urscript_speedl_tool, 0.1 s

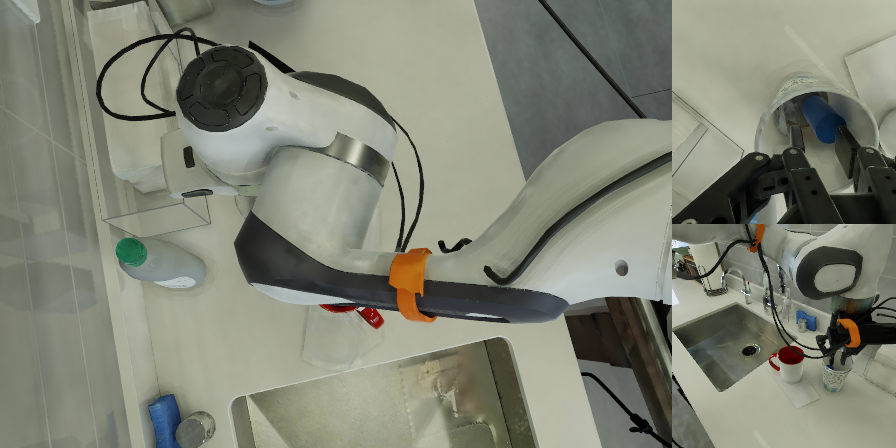R -83 763 176, 0 100 1, 84 1 -55, 26. Camera 889, 0 99 17, 100 0 0

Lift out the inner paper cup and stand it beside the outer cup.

speedl(in_tool([-0.001, -0.004, 0.000, 0.00, 0.00, 0.00]), a=5)
rq_move(177)
